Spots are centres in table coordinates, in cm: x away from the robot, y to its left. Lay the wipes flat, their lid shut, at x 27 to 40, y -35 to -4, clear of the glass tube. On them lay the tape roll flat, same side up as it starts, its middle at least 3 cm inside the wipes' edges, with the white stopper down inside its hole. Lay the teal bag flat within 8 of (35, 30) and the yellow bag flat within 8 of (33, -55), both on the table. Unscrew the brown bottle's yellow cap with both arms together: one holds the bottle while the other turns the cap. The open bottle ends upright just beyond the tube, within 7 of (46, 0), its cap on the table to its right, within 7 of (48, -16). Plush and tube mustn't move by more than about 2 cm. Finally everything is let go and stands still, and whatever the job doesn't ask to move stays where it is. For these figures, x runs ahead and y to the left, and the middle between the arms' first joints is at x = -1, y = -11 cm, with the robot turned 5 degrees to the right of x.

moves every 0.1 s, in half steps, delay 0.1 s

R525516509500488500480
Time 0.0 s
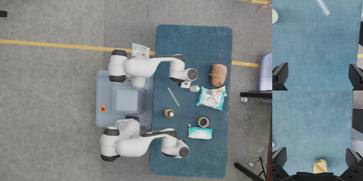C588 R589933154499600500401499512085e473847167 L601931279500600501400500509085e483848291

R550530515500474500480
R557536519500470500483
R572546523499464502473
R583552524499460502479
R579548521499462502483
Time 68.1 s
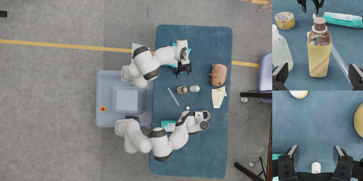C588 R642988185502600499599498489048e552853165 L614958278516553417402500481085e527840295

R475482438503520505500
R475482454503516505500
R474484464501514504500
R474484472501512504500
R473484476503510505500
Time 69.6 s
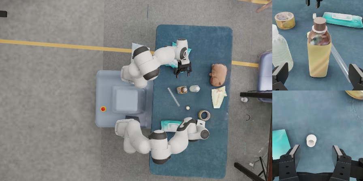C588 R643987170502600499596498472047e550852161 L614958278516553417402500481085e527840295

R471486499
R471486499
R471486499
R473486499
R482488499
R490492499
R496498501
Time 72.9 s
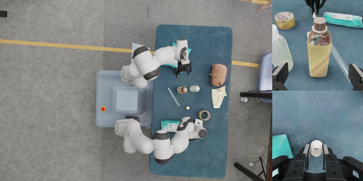C588 R641995171500600500596500472017e554855160 L614958278516553417402500481085e527840295

R500432500
R498452501
R495476503
R493492502
R493500502
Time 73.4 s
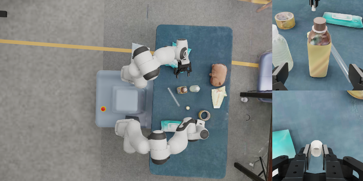C588 R641986171501600500596499471017e549851161 L614958278516553417402500481085e527840295

R493500502
R496500501
R496500501
R496500501
R495500503
R495500503
R497500503
R498498501
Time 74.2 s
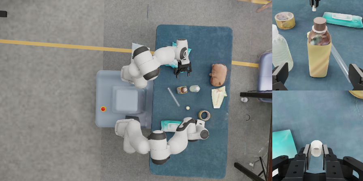C588 R641986171500600500596500471017e548851161 L614958278516553417402500481085e527840295

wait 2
R468496498
R437494496
R425492495
R411486493
R405482491
R403480491500498494490
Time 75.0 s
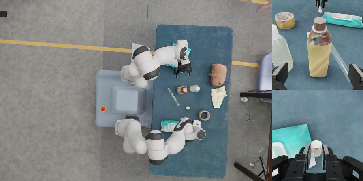C588 R631987170497600501596503471017e544848161 L614958278516553417402500481085e527840295

R397480489500498494490
R397480489498498493490
R407482490498498491490
R416488490498498491490
R426492491498498491490
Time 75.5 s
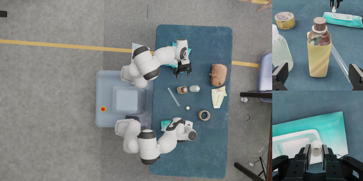C588 R613985169496600500596504472017e531843164 L614958278516553417402500481085e527840295

R442494493500500492490
R460506496500500492490
R476514498500498492490
R488518499500498492490
R498522501500498492490
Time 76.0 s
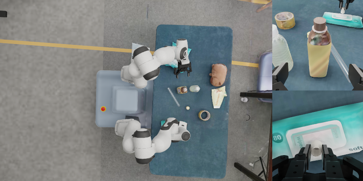C588 R603986168497600500596503471017e523841165 L614958278516553417402500481085e527840295

R504522501500498494490
R508524502500498494490
R512520503
R512524501
R512524501
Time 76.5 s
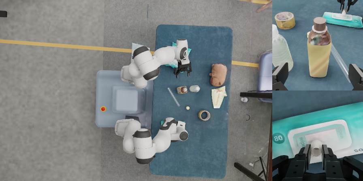C588 R601989168498600500596502471017e525841165 L614958278516553417402500481085e527840295

R512526501
R513522499
R513518499
R513512499
R513512499
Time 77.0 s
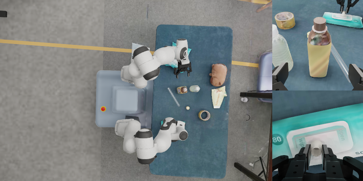C588 R601991168498600500596502473017e527842165 L614958278516553417402500481085e527840295

R513512499
R513512499
R513512499
R511512499
R508512500
R504510499
R502508501
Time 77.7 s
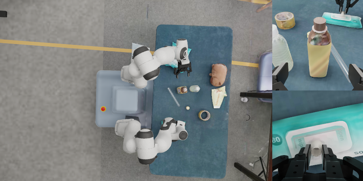C588 R602991168500600500596500473017e528842164 L614958278516553417402500481085e527840295

R502506501
R502506501
R502506501
R502506501
R502506501
R502506501
R502506501
R502506501
R502506501
R502506501502502501521
R502506501502502501521
R502506501502502501521
